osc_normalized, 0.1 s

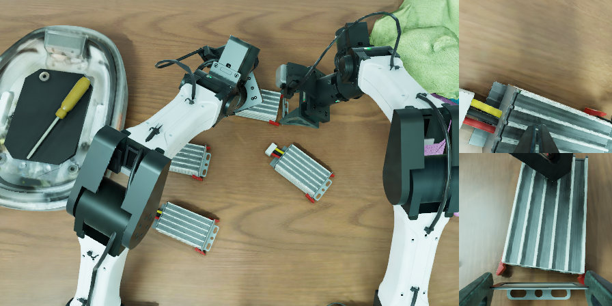R 442 -99 33, 4 69 -73, 100 -7 -1, 64. L 461 -8 46, 44 -26 -86, 19 -91 37, 3. Camera 30 27 906, 33 -1 -94, 0 -100 1

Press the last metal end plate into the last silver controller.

[-0.004, 0.005, -0.001, 0.000, 0.000, 0.000, -0.11, -0.006, 0.007, 0.003, -0.017, 0.010, -0.020, 0.92]
